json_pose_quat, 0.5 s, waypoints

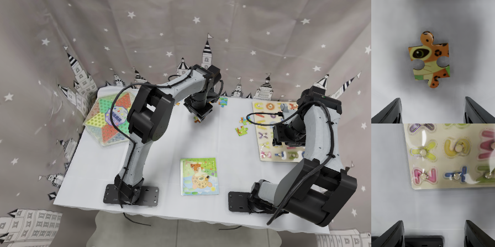R 190 -306 135, 0 0 -100, 0 -100 0, 54. L 340 -1 51, -1 1 -100, -69 -73 0, 55. Camera -120 20 827, 47 3 -88, 6 -100 0
{"right": {"position": [0.190, -0.306, 0.135], "rotation": [0.001, 1.000, 0.002, 0.000], "gripper": 0.054}, "left": {"position": [0.340, -0.001, 0.051], "rotation": [0.003, -0.929, 0.369, 0.007], "gripper": 0.055}}

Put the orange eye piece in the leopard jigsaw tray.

{"right": {"gripper": 0.055}, "left": {"position": [0.346, -0.004, 0.034], "rotation": [0.002, -0.946, 0.323, 0.006]}}
